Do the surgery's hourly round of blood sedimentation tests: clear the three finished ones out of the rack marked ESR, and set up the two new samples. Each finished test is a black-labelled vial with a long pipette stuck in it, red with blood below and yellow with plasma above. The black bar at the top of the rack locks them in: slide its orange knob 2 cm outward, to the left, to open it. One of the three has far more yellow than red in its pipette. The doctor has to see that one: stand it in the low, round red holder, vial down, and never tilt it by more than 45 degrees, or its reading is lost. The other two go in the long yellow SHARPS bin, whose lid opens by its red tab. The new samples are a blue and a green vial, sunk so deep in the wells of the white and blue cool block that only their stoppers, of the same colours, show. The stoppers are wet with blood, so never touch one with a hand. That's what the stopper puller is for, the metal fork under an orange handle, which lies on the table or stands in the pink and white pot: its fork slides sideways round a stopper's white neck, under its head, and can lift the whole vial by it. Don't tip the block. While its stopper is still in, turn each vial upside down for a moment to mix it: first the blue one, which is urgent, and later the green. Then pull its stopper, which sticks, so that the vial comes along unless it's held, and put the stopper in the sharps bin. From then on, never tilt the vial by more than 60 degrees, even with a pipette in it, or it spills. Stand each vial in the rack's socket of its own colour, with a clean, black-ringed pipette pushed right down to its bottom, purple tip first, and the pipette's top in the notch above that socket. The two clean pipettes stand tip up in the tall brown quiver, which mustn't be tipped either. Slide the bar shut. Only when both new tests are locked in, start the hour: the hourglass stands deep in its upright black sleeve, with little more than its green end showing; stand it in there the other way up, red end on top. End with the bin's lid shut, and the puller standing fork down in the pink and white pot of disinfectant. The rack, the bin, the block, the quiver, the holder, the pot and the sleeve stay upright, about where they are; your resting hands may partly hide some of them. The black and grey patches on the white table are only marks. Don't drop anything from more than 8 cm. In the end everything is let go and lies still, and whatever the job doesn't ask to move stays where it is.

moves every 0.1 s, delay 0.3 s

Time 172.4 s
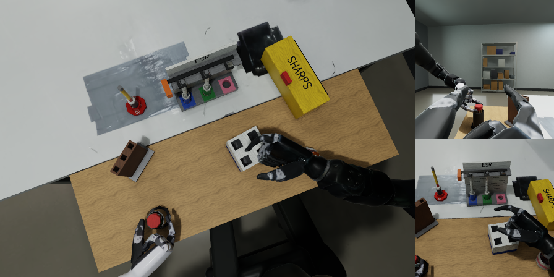C581 R522646263413468464462499592052e631677241 L464685228488553584599501513053e435648131

L485459490
L483462489
L486473491
L491484493
L497494496e501495496
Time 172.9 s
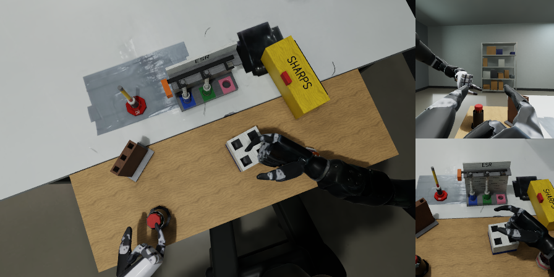C581 R522646263413468464462499592052e631677241 L458666225488552584599500514053e432636127

L500499498e502503497
hold
hold
hold
hold
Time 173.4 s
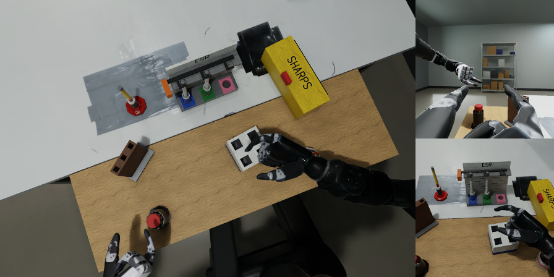C581 R522646263413468464462499592052e631677241 L455662224487553584599502513053e431628126

hold
hold
hold
hold
hold
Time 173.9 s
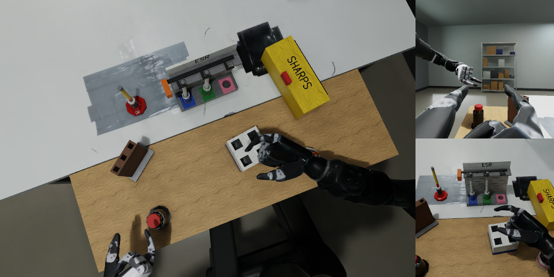C581 R522646263413468464462499592052e631677241 L456662224488553584599502513053e431628125

hold
hold
hold
hold
hold
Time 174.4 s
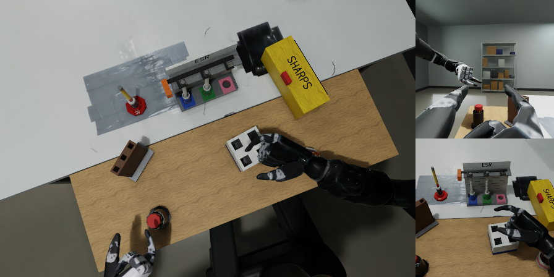C581 R522646263413468464462499592052e631677241 L456662224488553584599502513053e431628125

done
